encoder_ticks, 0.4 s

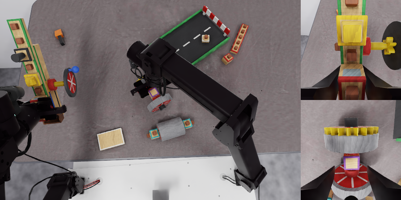R joints 44 131 125 -82 0 17, 324 8 98, 0 2 -100, 45 -89 -2, 55. L joints 2 52 67 -61 -1 -1, 246 319 259, 68 5 -73, 7 -100 0, 31. Camera 76 32 765, 30 -1 -95, -5 -100 0
2550,3537,3465,1115,2043,2236,55,2074,2635,2811,1351,2034,2037,31

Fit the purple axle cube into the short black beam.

2549,3537,3459,1113,2048,2240,54,2075,2634,2811,1353,2038,2039,0
